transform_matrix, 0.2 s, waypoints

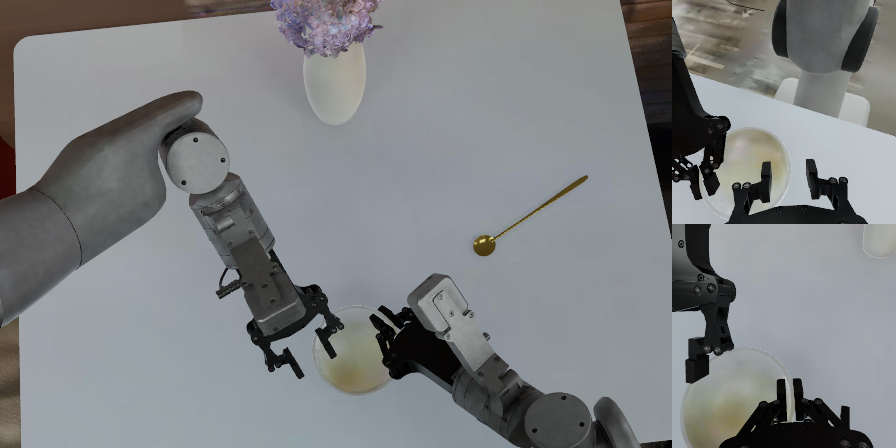R 286 -46 65, 59 55 -59, 63 -77 -10, 7. L 254 41 102, -73 -36 -58, -43 90 -2, 33. Camera 165 22 1010, 24 -3 -97, -11 -99 0
right matrix: 0.514 0.626 0.586 0.286 0.310 -0.773 0.553 -0.046 0.799 -0.103 -0.592 0.065; gripper: 0.007
left matrix: -0.534 -0.425 -0.730 0.254 -0.232 0.905 -0.357 0.041 0.813 -0.021 -0.582 0.102; gripper: 0.033

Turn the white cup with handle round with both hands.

right matrix: 0.524 0.622 0.582 0.284 0.317 -0.776 0.545 -0.047 0.791 -0.101 -0.604 0.062; gripper: 0.000
left matrix: -0.573 -0.323 -0.753 0.240 -0.183 0.946 -0.267 0.029 0.799 -0.015 -0.602 0.095; gripper: 0.032
